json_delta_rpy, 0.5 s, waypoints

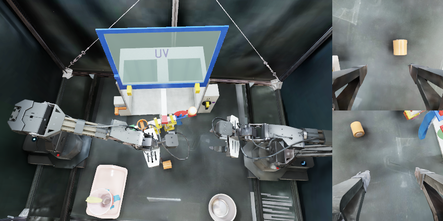R 28 -183 211, 7 65 -76, 100 -8 3, 61. L -23 33 129, -1 -31 -95, -97 -22 8, 62. Camera -192 -4 1000, 39 2 -92, 6 -100 1

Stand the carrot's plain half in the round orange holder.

{"right": {"position": {"x": -14.2, "y": -1.5, "z": 6.0}, "rotation": {"roll": -5.8, "pitch": 2.2, "yaw": 2.4}, "grip": 1.00}, "left": {"position": {"x": -27.6, "y": -43.9, "z": -66.5}, "rotation": {"roll": 16.2, "pitch": 5.4, "yaw": 0.7}, "grip": 1.00}}
